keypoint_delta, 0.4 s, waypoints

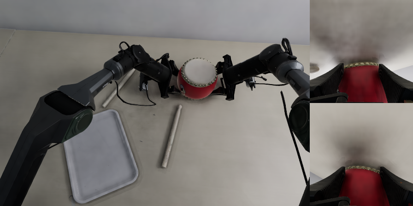R 218 593 403, -53 83 18, -6 18 -98, 68. L 83 595 407, 69 72 7, 4 -13 99, 70. Camera 619, 0 88 48, 100 0 0

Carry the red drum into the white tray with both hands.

R498500500499501494500499503 L504499499500500495500500504
